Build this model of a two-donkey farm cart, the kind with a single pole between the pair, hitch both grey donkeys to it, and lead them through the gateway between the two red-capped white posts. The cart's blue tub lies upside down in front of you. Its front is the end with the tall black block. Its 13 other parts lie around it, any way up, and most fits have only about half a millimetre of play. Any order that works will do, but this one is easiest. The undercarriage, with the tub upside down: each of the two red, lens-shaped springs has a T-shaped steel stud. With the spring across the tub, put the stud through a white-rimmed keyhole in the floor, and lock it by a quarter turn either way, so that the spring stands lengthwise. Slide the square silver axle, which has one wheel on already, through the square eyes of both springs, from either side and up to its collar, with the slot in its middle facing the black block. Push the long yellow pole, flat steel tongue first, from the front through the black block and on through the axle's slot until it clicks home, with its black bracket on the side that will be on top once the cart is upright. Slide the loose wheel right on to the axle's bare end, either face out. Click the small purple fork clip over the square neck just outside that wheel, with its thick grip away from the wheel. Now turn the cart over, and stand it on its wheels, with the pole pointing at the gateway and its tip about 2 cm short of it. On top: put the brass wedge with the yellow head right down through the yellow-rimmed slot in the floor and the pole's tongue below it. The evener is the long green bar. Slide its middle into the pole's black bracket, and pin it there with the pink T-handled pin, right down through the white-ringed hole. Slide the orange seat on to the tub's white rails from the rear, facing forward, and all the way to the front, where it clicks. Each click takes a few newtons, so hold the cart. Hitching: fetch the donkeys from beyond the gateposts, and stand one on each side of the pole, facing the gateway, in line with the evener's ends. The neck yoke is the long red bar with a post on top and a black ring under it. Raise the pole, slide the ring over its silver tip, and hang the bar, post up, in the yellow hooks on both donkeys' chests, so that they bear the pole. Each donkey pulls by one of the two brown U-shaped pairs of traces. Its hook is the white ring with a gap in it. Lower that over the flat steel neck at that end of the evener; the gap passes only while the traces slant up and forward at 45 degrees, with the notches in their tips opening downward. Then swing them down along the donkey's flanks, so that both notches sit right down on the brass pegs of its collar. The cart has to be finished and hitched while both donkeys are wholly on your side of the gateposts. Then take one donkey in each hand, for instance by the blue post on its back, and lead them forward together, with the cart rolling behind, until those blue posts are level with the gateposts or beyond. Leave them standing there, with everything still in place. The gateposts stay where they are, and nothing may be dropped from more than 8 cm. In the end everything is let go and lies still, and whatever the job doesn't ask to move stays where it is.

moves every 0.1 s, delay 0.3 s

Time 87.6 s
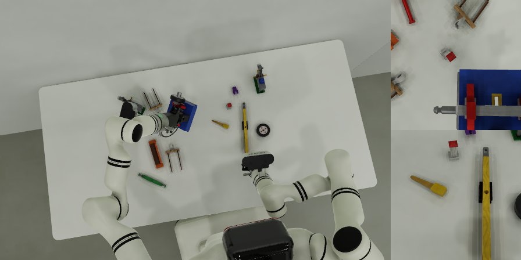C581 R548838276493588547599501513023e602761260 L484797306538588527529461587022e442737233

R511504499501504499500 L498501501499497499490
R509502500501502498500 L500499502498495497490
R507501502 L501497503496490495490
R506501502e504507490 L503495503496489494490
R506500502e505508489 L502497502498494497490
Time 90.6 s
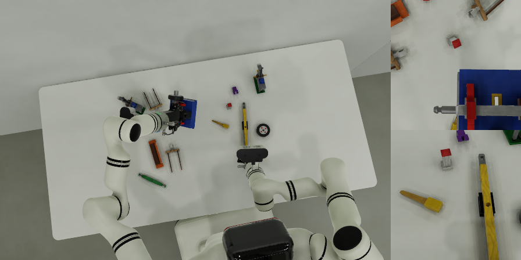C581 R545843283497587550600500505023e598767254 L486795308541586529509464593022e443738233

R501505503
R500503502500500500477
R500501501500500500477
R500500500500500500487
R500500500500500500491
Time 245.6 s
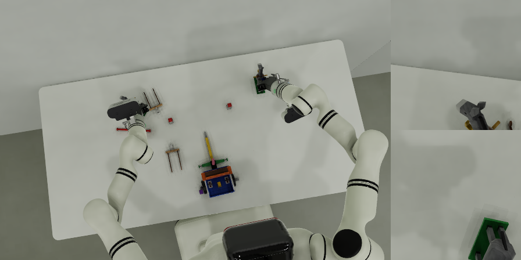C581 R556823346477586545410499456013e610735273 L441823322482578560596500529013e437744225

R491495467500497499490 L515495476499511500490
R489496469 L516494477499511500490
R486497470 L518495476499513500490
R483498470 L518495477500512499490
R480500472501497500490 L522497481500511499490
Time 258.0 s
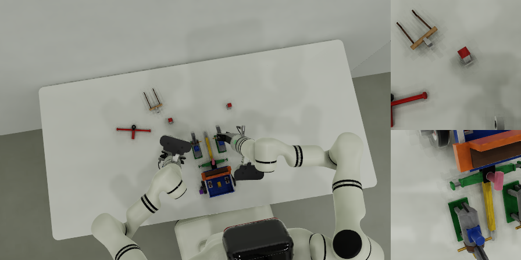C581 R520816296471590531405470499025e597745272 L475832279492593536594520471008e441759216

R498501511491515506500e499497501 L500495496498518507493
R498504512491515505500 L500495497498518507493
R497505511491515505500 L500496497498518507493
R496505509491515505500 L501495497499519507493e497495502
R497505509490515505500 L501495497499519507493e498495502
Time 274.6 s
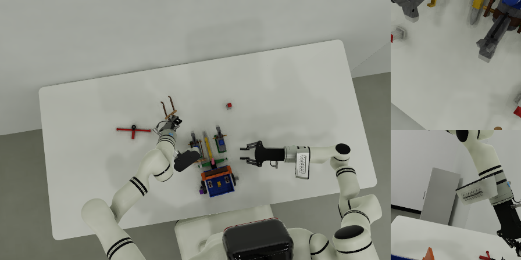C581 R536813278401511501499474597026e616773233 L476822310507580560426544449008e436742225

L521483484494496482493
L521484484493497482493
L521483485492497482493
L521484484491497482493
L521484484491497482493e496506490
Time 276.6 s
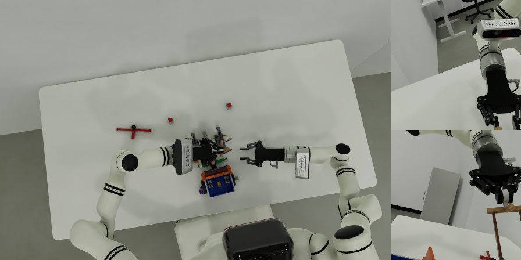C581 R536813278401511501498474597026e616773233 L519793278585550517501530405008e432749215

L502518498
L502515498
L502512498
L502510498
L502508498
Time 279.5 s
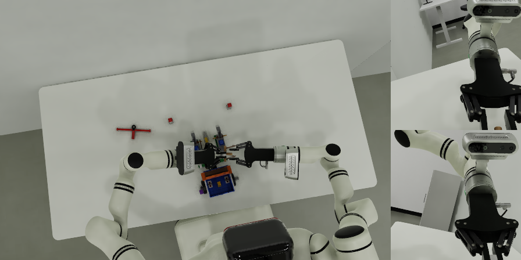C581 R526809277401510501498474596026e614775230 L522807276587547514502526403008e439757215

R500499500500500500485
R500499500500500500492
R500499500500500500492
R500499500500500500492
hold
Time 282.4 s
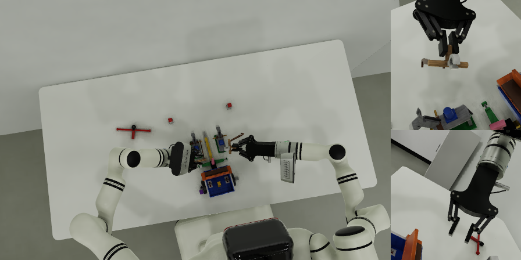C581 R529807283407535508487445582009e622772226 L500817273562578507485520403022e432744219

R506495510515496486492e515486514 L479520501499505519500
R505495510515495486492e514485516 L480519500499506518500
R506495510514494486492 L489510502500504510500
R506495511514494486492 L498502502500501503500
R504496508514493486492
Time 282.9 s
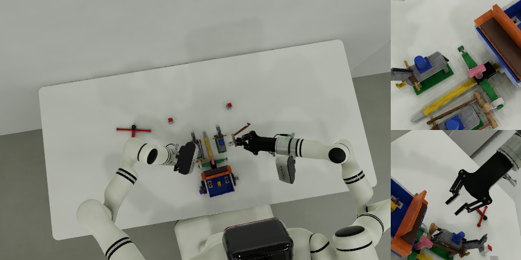C581 R532805288417553515468431565009e628767231 L488829272533594500472510405022e436739227

R503498505513492485492
R499503501512492485492
R496506497512492485492
R493510492511491485492
R491511491511490485492
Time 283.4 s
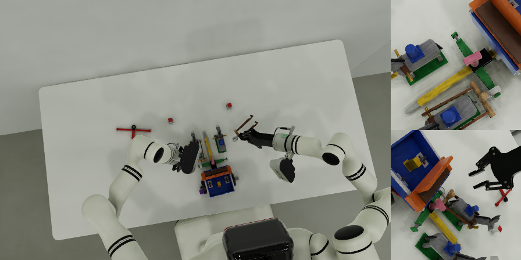C581 R535805292430569520444430544009e630761241 L487830272528596500469508405022e438738230

R490512490510490485492
R489511490509490485492
R489511490509490485492
R489511490509489485492
R490512490507489485492
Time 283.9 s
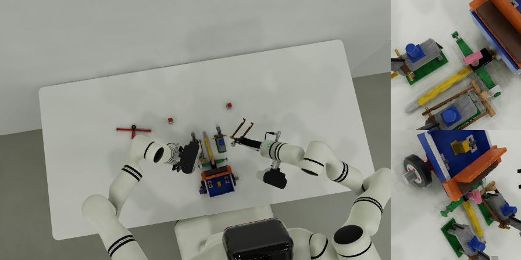C581 R533811288448582525421443522009e622760250 L487830272527596500469508405022e438738230

R490512491506489485492
R490512491506488485492e463491522
R489512490506488484492e460490519
R490512491505488484492
R489512489504488485492
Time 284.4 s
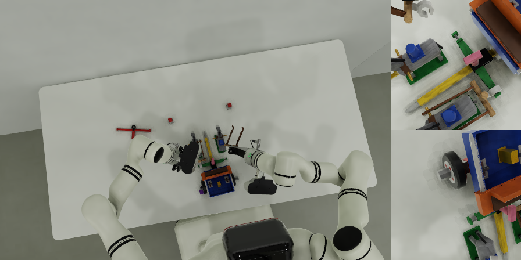C581 R529818283467590528406466500009e606759261 L487830272527596500469508405022e438738230

R491513491503490486492
R492512492502491488492
R494510493501493490492
R496506495501496495492
R498505498e495494504
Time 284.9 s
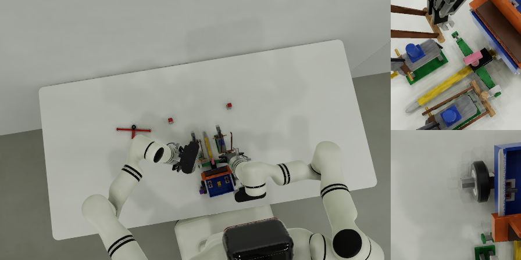C581 R525825279487594531402493480009e587755266 L487830272527596500469508405022e438738230

R499506500e499494504
R499506501500499499492
R499507500
R499507499
R499507499
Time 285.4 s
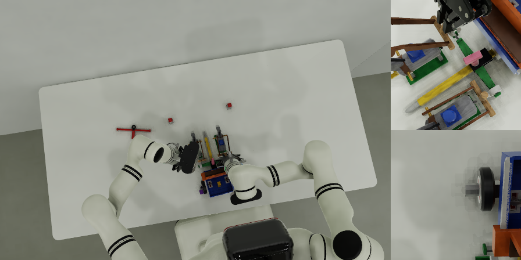C581 R524829277492595532403500475009e581754266 L487830272527596500469508405022e438738230

R499505499
R499502498e499495503
Re499495503
hold
hold
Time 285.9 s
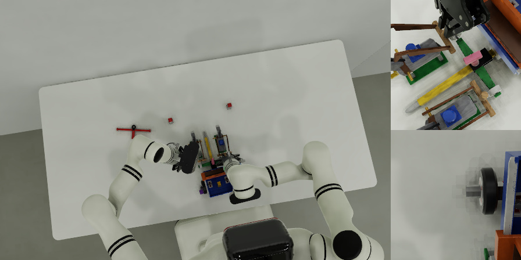C581 R524832277492595531403500475009e581754266 L487830272527596500469508405022e438738230

hold
hold
hold
R500502501
R501503502500499500492
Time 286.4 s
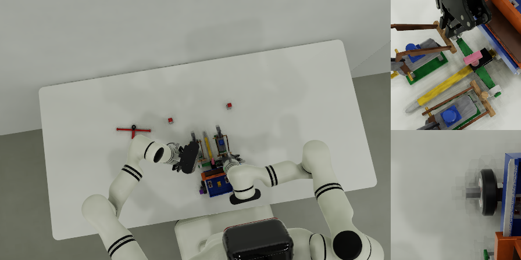C581 R524832277492595531403500475009e581753266 L487830272527596500469508405022e438738230

R502505501
R502506500
R501506499
R500506499e498497502
R500507499e498496502
R501506500
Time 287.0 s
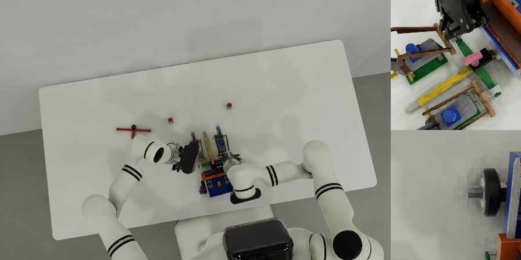C581 R524833277492595531403500474009e581753266 L487830272527596500469508405022e438738230

R501503500
hold
hold
hold
R500501501497500499492
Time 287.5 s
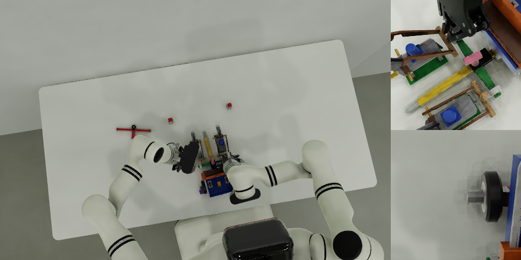C581 R524836277492595531403500474009e581753267 L487830272527596500469508405022e438738230

R500501501494500498492
R500500503491501498492
R500501503489501497492
R499501504488501497492
R499500503488501497492
R499500503488501497492
R499501503487501497492
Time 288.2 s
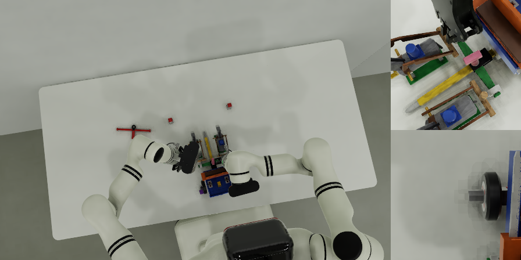C581 R524837277496598517404501473009e579750268 L487830272527596500469508405022e438738230

R498501502489501497492e483488502
R498500501491501498492e483489501
R498500501493500498492
R499500501493501499492
R499500499494500499492
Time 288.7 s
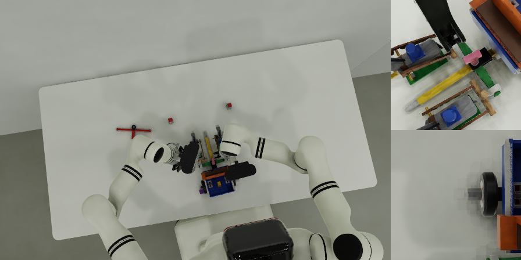C581 R524837279502600496404501474009e573746269 L487830272527596500469508405022e438738230

R499501500495500498492
R498500499497500499492
hold
hold
hold
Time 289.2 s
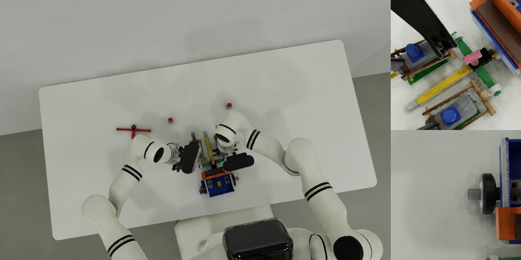C581 R524838279504599486404500473009e566743267 L487830272527596500469508405022e438738230

hold
R500500500500500500514
R500500500500500500510
R500500500500500500508
hold
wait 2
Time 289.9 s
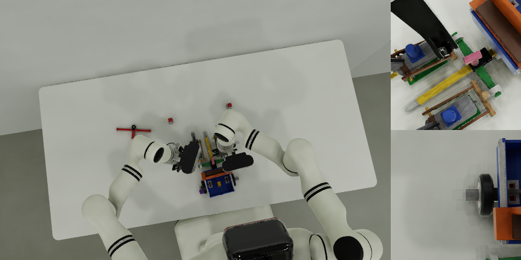C581 R523838279504599485404500473017e565743267 L487830272527596500469508405022e438738230

R500490500
R500480500
R500477501
R500479501
R499486503502496503500 L486496498501501500505
R497492504504491505500 L471492496502503500505
R498497505505490506500 L462491496502502501500
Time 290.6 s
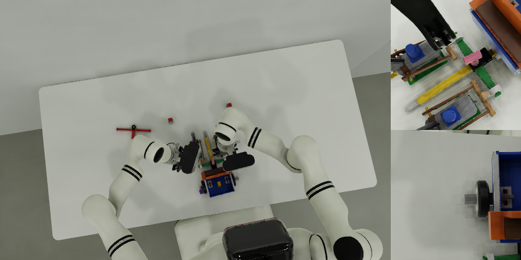C581 R523830279504599485403500474018e568740269 L487830272527596500469508405022e438737229

R499499503503494504500 L476494497
R499497505504492505500 L481499506505506502500
R496495506507487508500 L480501515510513502500
R496494507509485509500 L477503520512514504500
R497494507509484508500 L479504520511514504500
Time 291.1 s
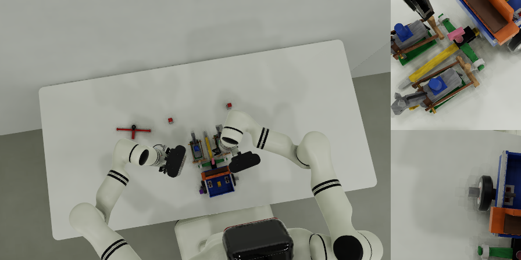C581 R522827280498600491408494461018e574740272 L475827271526597501464511407027e432735225

R496493507510484508500 L480505519511515505500
R496494507510485508500 L479505519511513505500
R496494506511485507500 L480505519510514506500
R496494507511486506500e519495502 L480505519510514507500
R495493506511485506500e518495502 L482505519510514507500
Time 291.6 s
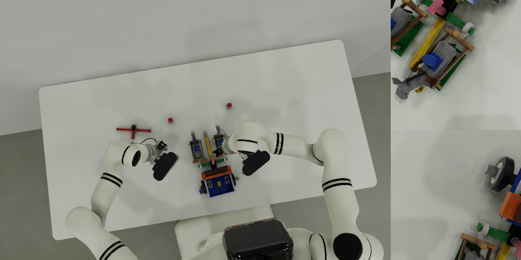C581 R519823283483598504424489436018e585740274 L465829281521597514439525425027e430735222

R496493507512485506500 L481506518510514507500
R496494506513486505500 L480506518510514507500
R496494506513486505500 L481506518509515508500
R495493506513486504500 L481506518509514508500
R496493507514486504500 L482505518509514508500e502510496
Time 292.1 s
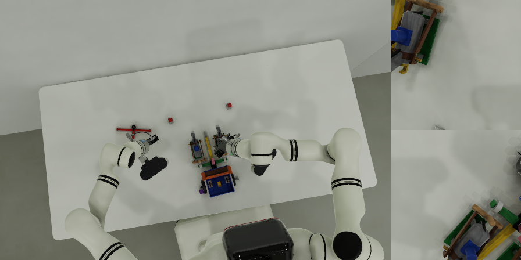C581 R516819286469593517445497416018e595739274 L455831291514595528418527450027e429737221

R495493506514486504500 L481506517508514509500
R496494506514487503500 L482506518508513510500
R496493505515488503500 L482505519508513510500
R495493505515488502500 L482505518508514510500
R495494505516488501500e508502497 L482506518508513510500
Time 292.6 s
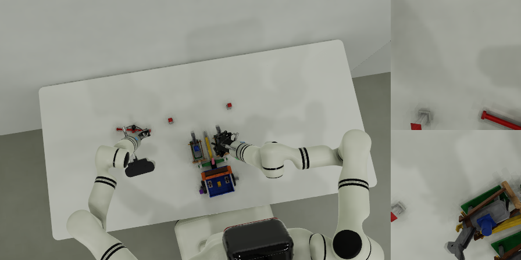C581 R513815290456584530468516407018e602740273 L445834300508592539404518479027e430740220

R495493506516488502500 L482506518508513511500
R495493505516488501500 L490504510504507506500
R496493506517489501500 L498502502
R495493504517490501500
R495494503517490500500
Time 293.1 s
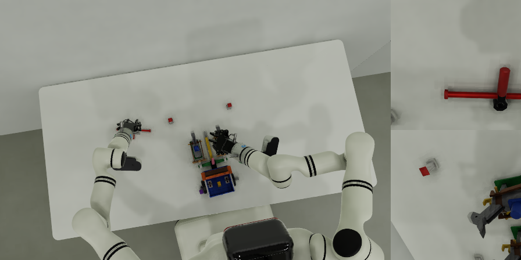C581 R510811293445572542487542410018e607742271 L436836309502586550400500504027e432743220

R494494503517490500500
R495494504517491499500
R496494505518492499500
R494493505518492499500
R497498502510496499500
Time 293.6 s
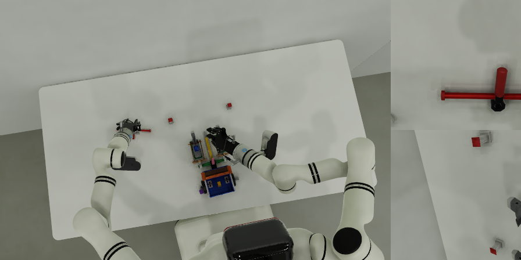C581 R508807296436557551502568427018e611747267 L435836310502586550400500504027e432743221

R497498501509497499500e504513489
R497496503512496499500e505516486
R498497503511497500500
R498497503511497499500
R496497502512496498500
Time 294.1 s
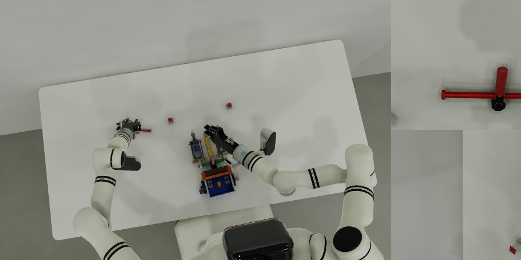C581 R505804298431544557510584447018e612753263 L436836310502586550400500504027e432743221

R496496502513496498500
R498499500507498499500e503510489
Re503507492
hold
hold
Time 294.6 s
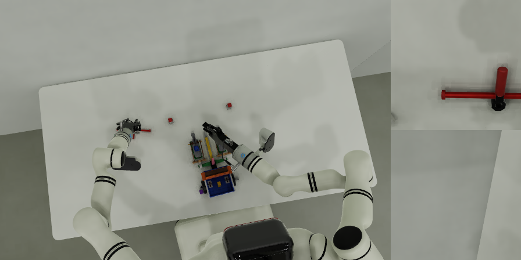C581 R504802300428533561514593466018e613758259 L436836310502586550400500504027e432743221

hold
L500508493
L499514488
L498517484
L499513488
L500511496
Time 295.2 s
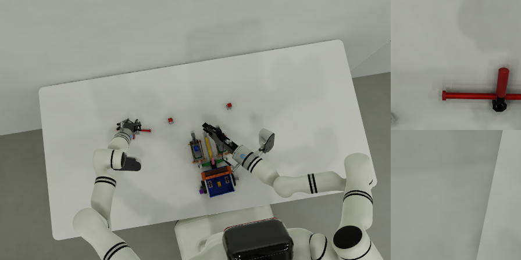C581 R504802300428532561514593467018e614759257 L436838309502586551400500504027e432744220

L500510501
L501507504
L503505505
L502504504
L502504503
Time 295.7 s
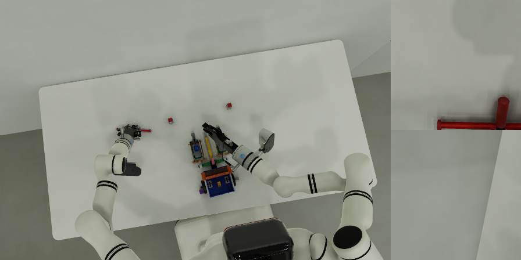C581 R504802300428533561514593467018e614759257 L435844306502587550400500504027e433747218

L501504503
L501504502501500500473
L501502502501500500473
L500502500500500501485
L499502499500499501485
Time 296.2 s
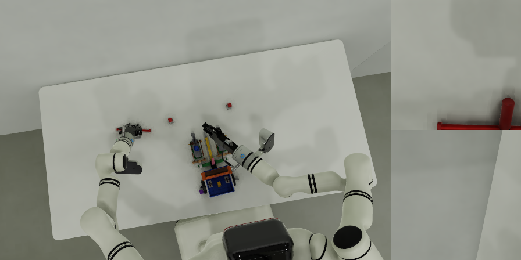C581 R504802300428533561514593467018e614759257 L435846307502586550400500504021e436749220

L499501498500500500485
L499501498
L498502498
L498502498
L499501498
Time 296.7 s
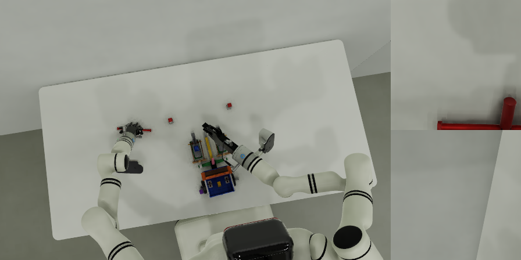C581 R504802300428533561514593467018e614759257 L436846308502586551400500504016e436749220

L500501498
L500501498
L500501498
L500501499
hold
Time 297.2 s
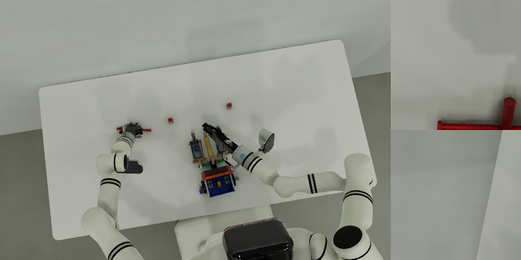C581 R504802300428533561514593467018e614759257 L436846308502586551400500504016e436749220

hold
R495502502506501495506 L501487499
R491504503512501490506 L502474499
R488503501511501490500 L511469506501497496490
R490502502509502490500 L521473509500494492490
R492502502507502492500e484512493 L527478510501496492490
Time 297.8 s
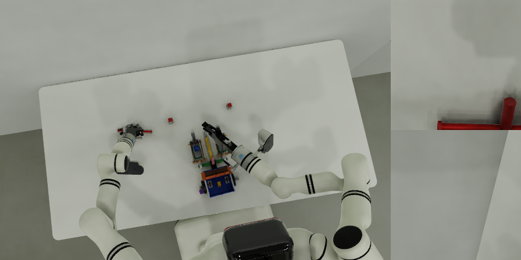C581 R503803300430532564519594473021e611760257 L437844306502587550400501503016e434748219

R492502501507501492500e485513490 L528479511501495491490
R494504502508502491500 L529479510500494490490
R493503502507502492500 L530479511500495490490
R495501500504501496500 L530480510500495491490
R498500500 L532479510500493490490
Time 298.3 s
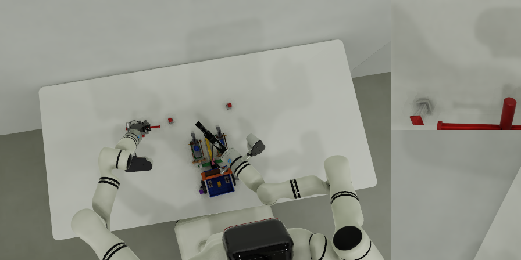C581 R499804301438533571535593488023e601765256 L447834308509586549401515493016e431743220

L531479510500495490490
Re504505493 L530480510500495490490
Re504506492 L533480509499493489490
L533480509499495491490
L533480509499495491490e509502508
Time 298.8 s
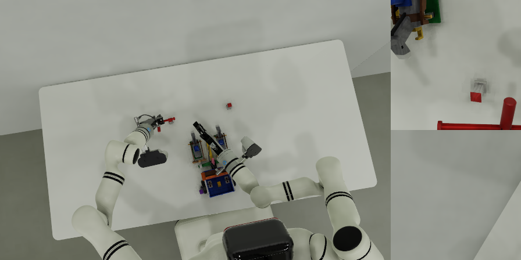C581 R497805302440532573540591492023e597767255 L462825312518585549407531481016e433741223

L533480509498495490490e510503508
L531483508498496491490
L519488506500497494490
L517489506500498495490
Re503504494 L516489505499497495490
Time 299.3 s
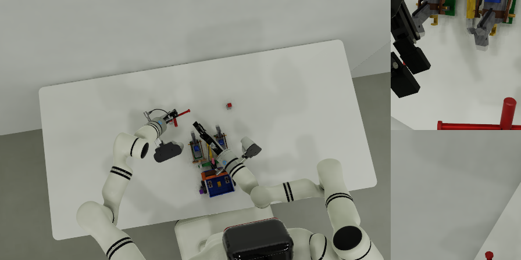C581 R498805302440532574540591492023e597768254 L477817315527583548416545469016e436740227

Re503504494 L517487506500498495490
L514489505500499496490
L512491505500498496490
L511492505500498497490
L510493504
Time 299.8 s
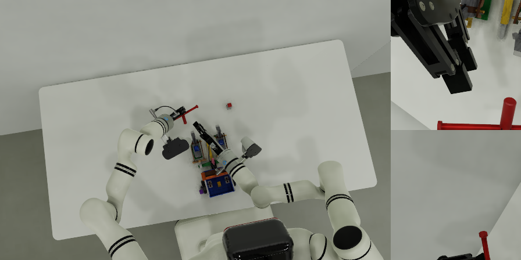C581 R498805302440532574540592492023e598769252 L484813316532582548422551464016e438740229

L509492504501499497490
L509492504501499497490
L508493504
L507494504
L504495503
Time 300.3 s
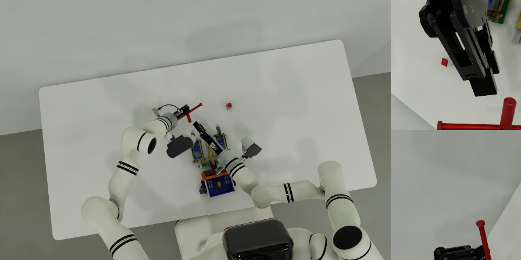C581 R498805302440532574540591492023e598769252 L487811317534581547425554461016e440739230

L503496503
L502496503
L502496503
L502497503
L501498502
hold
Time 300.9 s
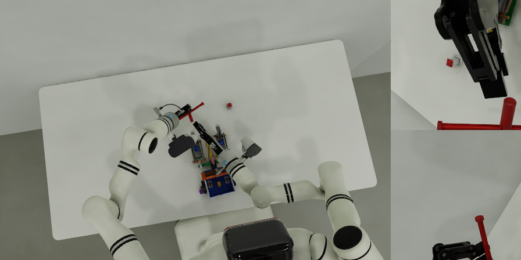C581 R498805302440532574540591492023e598769252 L489811317534581548426555461016e440739230

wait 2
R495502505
R492503509499500501500
R491503509
R494502506
R495502505
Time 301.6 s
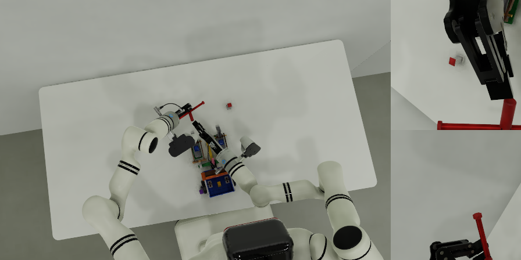C581 R496805303440532574539592492023e597769252 L489810318535580548426555461016e440739231

R496503505
R496503505
R496502505
R496501505
R496502505
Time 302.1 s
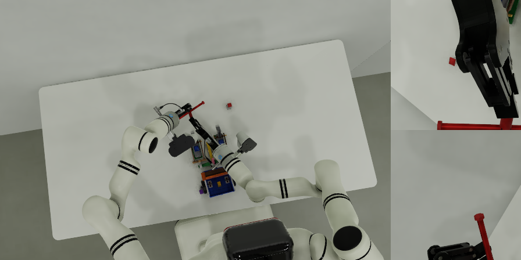C581 R494807306440532573539592491023e595768253 L489810318535580548426555461016e440739231

R497501503500501501477
R499500501500501500477e496497504
R499500500500500500487e497496505
R499500500500500500490
R500500500500500500490
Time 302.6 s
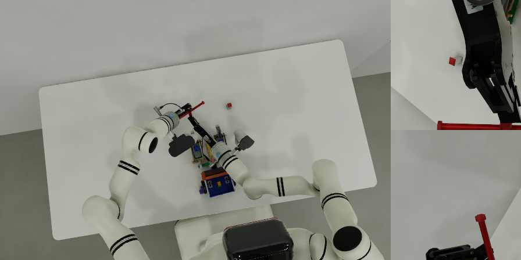C581 R492808308440532574538592491012e593768253 L489810318535580548426555461016e440739231

R500500500500500500490
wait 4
L500500500499500499515
L500500500499500499515
L501500500500500500513
hold
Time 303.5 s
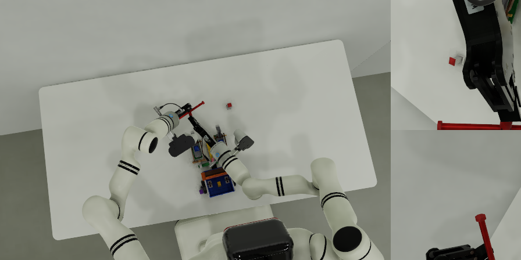C581 R492808308441532574538592491011e592768254 L489810318535580548426555461016e440739231

hold
L499501499
hold
L495492494
L491484489
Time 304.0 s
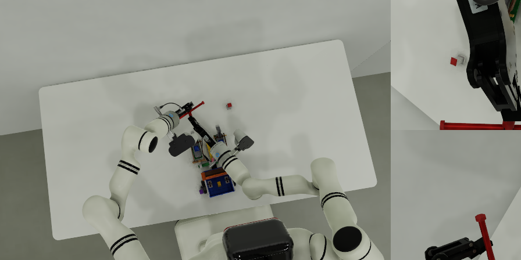C581 R492808308441532574538592491011e592767254 L489810318535580548426556461030e440739231

L488481490
L489482491
R502500499492500501490 L494491490496495495512
R505499499484501503490 L498500489491490490512
R506497500482502504490 L501505488489488489508
